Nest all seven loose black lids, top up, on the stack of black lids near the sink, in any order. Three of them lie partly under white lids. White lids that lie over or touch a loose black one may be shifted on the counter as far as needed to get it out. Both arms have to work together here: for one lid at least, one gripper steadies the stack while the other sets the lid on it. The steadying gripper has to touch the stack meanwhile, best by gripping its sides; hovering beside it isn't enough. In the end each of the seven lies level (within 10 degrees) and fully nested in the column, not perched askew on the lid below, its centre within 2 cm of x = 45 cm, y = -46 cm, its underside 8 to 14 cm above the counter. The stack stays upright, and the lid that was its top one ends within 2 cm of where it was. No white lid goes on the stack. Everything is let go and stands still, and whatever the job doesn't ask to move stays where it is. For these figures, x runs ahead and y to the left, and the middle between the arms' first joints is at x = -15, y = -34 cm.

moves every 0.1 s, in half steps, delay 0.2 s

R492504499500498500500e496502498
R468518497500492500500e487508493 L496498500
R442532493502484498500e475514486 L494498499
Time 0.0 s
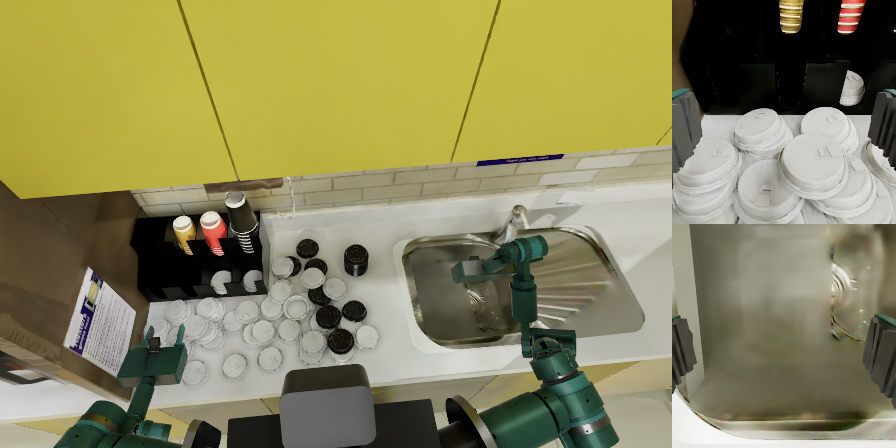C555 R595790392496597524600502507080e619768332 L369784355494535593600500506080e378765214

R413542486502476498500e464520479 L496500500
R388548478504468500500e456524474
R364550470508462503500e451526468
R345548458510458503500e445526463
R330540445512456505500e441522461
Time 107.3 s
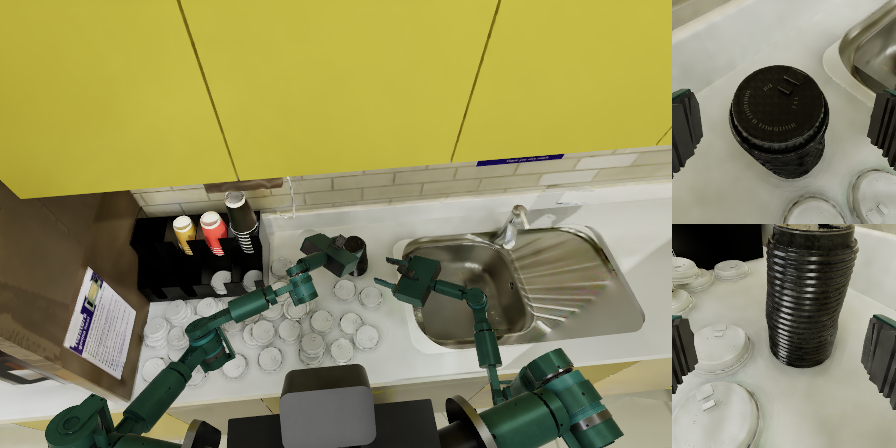C555 R528797406418534547550501587079e599782302 L502781420547564561579501439080e409743336

hold
hold
hold
hold
hold
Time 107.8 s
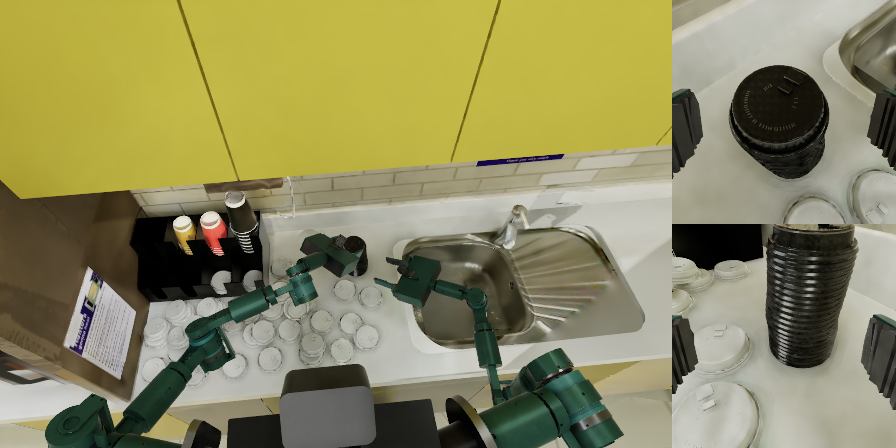C555 R528797406418534547550501587079e599782302 L502781420547564561579501439080e409743336

hold
hold
hold
hold
hold
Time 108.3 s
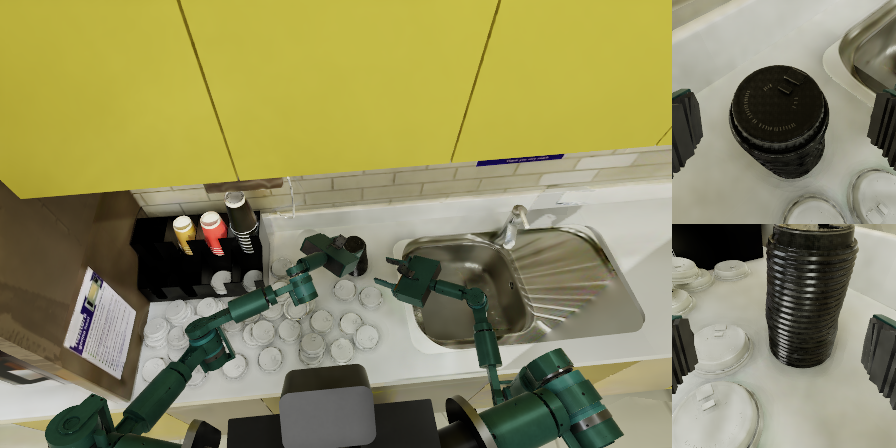C555 R528797406418534547550501587079e599782302 L502781420547564561579501439080e409743336

done
